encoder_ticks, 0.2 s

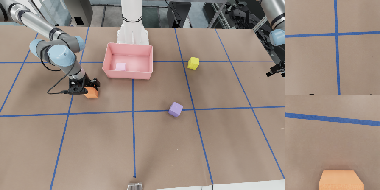R joints 39 -67 97 -82 115 55, 464 -273 48, 0 -1 -100, 10 -100 1, 88. L joints -85 -87 -94 -95 -135 -6, 476 798 197, -1 2 -100, -4 -100 -2, 87. Camera 801 8 698, -41 7 -91, 5 100 5
2488,1281,3148,1114,3361,2675,88,1082,1061,974,968,512,1981,87

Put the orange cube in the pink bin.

2486,1283,3146,1116,3360,2675,88,1082,1061,974,968,512,1981,87
